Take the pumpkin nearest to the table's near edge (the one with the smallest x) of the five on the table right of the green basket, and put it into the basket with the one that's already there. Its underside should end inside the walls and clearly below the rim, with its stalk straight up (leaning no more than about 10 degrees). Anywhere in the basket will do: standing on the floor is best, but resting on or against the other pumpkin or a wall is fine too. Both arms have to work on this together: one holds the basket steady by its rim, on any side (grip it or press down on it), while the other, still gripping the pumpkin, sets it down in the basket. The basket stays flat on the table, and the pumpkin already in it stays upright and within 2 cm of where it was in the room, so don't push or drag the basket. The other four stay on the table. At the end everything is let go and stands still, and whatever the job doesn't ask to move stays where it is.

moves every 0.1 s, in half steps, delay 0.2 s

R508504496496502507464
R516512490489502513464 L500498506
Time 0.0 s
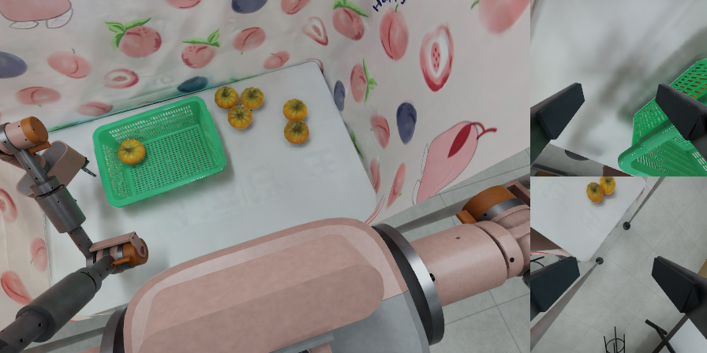C572 R598631337490596525554484583078e678590297 L370711316502600501550498587078e404689264

R528520484483504522483 L500498506
R536526478478508529495 L501498504
R541534471474510536500
R545540466471512539500
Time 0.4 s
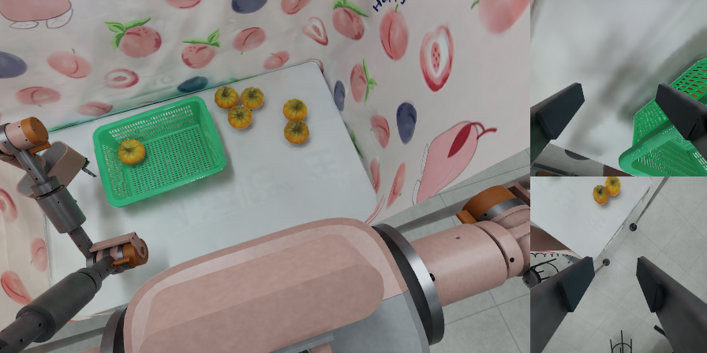C572 R602633335480596518557496582044e682600293 L370711316502600501550498587078e404689264

R544544462471516537500
R543544459471516537500
R542546455471520537500
R540546454470524535500
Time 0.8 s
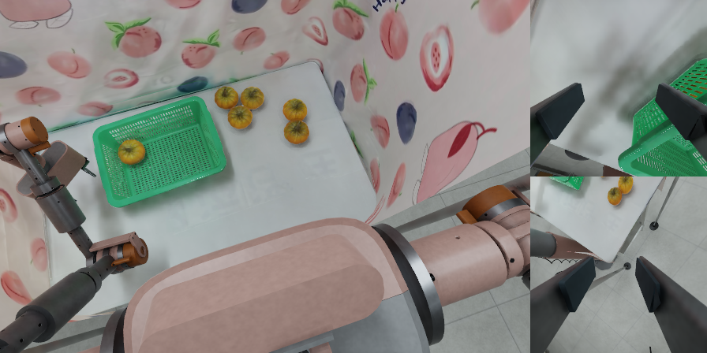C572 R612641328458591502561527574043e684626281 L370711316502600501550498587078e404689264

R537544451471524531500
R538544447472528529500e456606442
R535542444471530526500e452594439
R533542443471530524500
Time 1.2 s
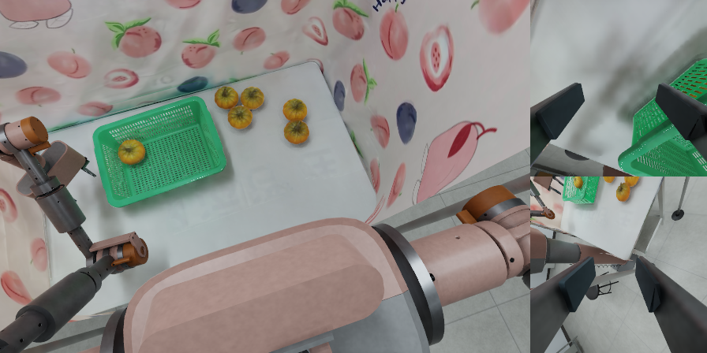C572 R621649319438578494563555555043e678649269 L370711316502600501550498587078e404689264

R530544434470530522500
R525544428470532522500
R516546417472532522500
R506548409476532524500
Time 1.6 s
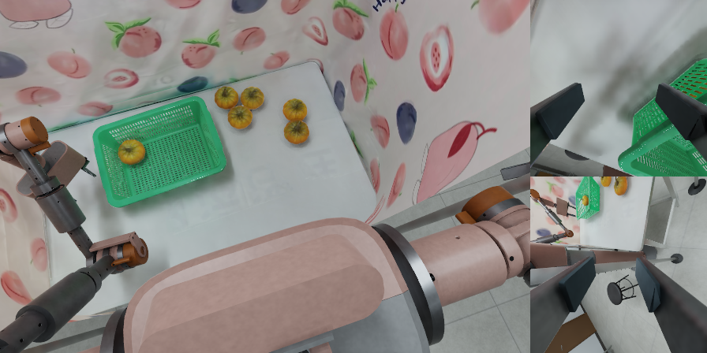C572 R628657306425565494562574528043e669664254 L370711316502600501550498587078e404689264

R487552401476532528500
R471552400478532531500e394530372
R444552406481532534500e374524369
R426548415483530534500
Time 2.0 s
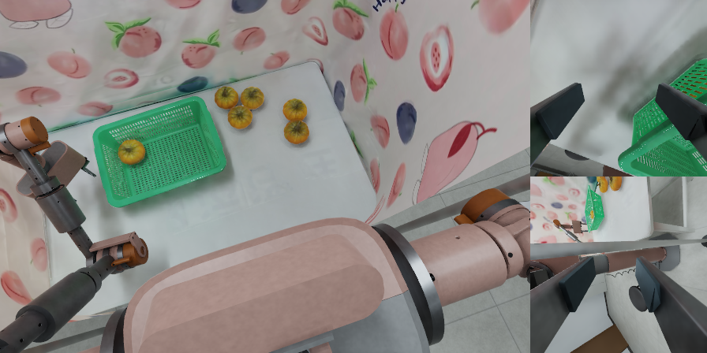C572 R629667288414551502551586499043e652674233 L370711316502600501550498587078e404689264

R401548428482530536500
R387546441482530536500
R372542455483528534500e321494424
R364538465481528534500e320474434
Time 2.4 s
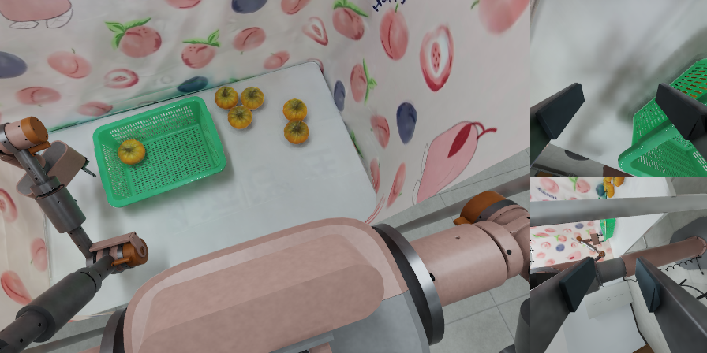C572 R614677271406530517526594479043e624678211 L370711316502600501550498587078e404689264

R361532470482524530500
R361528476483520526500
R355524481484518522500e465298367
R354522472483514522500e499308399
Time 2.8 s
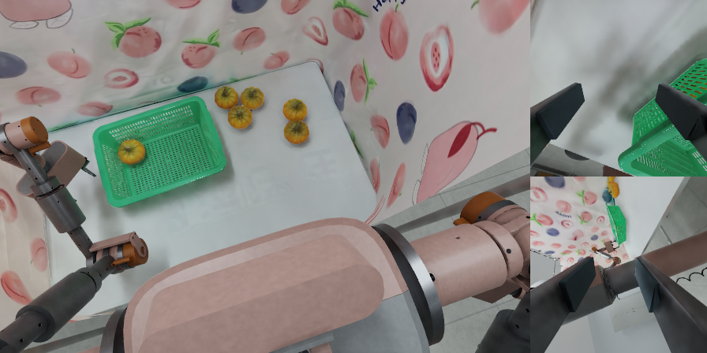C572 R588685264406514532501594465043e592671197 L370711316502600501550498587078e404689264

R350520477489508515500
R352520484496506511500
R356522502504506506500e502440482
R355522512508504502500e506466489
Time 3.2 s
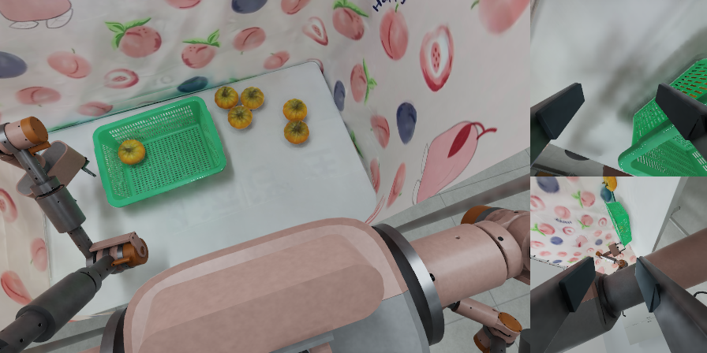C572 R560692261409507540489591459043e588640179 L370711316502600501550498587078e404689264

R358522530513506498500
R365526549514510494500
R378524574511518491500e503526505
R386520587509522492500e506538508
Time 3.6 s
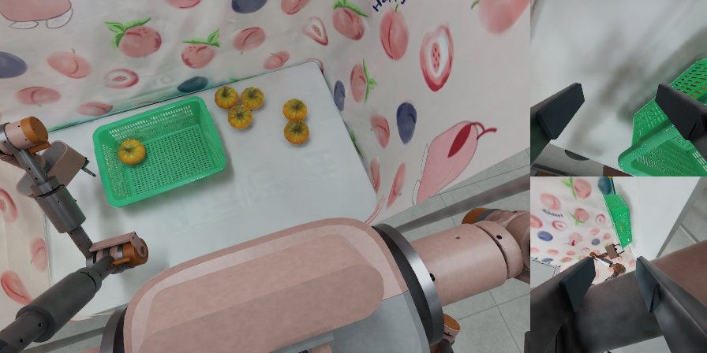C572 R533699264411507545490594466043e587634177 L370711316502600501550498587078e404689264

R397516599504526493500
R406514611502528494500
R411510612501524496500e496588532
R408504616503518499500e493608548
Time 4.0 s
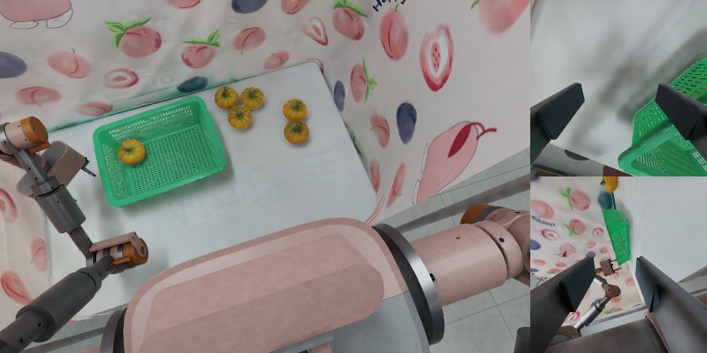C572 R512706282420513559494596472043e586643180 L370711316502600501550498587078e404689264

R403494614515504500500
R401490611523494499500
R416488599530486497500e511642609
R430484587533480496500e541638622
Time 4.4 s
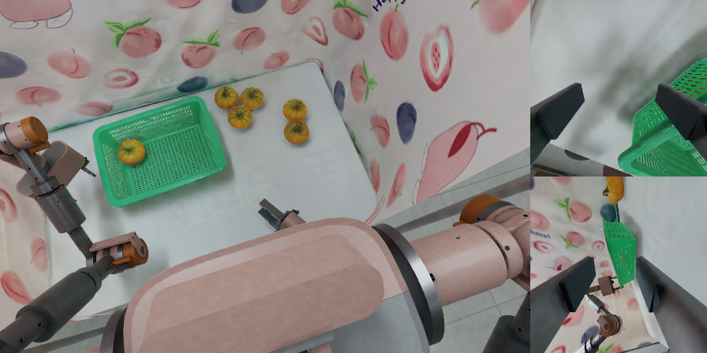C572 R495710305426511567495597478043e584664190 L370711316502600501550498587078e404689264

R451484560527480496500
R469488545520488496500
R481490521511494497500
R489490507e514516521
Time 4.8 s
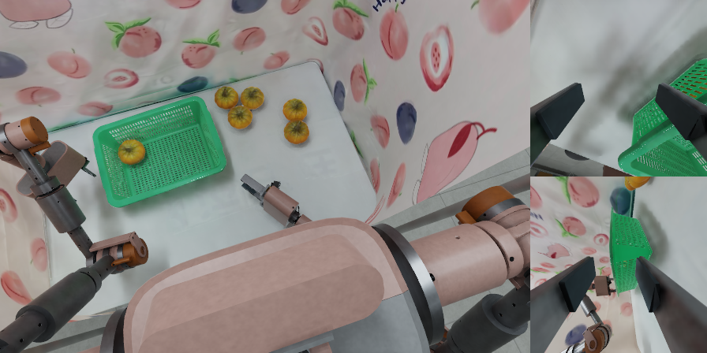C572 R484709322420502560500600496043e587686210 L370711316502600501550498587078e404689264

R494490500e513510511
R495490496
R494488498
R494490500
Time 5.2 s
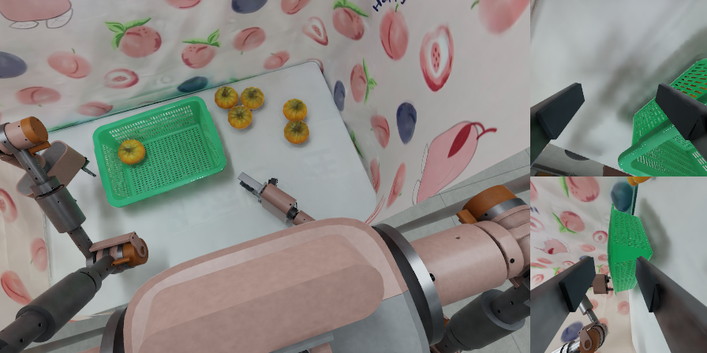C572 R482710323419502558502600498043e590690214 L370711316502600501550498587078e404689264

R496494501
R498496499
hold
hold
